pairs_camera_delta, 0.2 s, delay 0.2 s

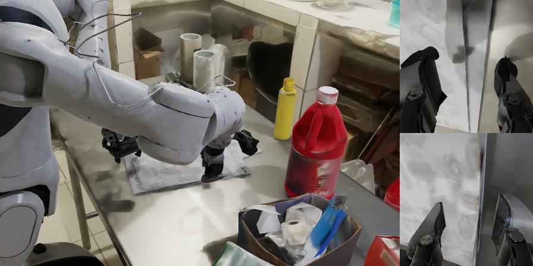R 24 110 1121, -10 65 75, 28 74 -61, 49. L -211 65 1189, 28 77 57, -91 40 -9, 51. Camera 703, 2 -86 -52

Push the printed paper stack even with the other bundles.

R: position x=-1 y=+5 z=+4 rotation rx=-0.1 ry=+0.0 rz=-0.2 grip=+1 | L: position x=+0 y=+5 z=+4 grip=-1
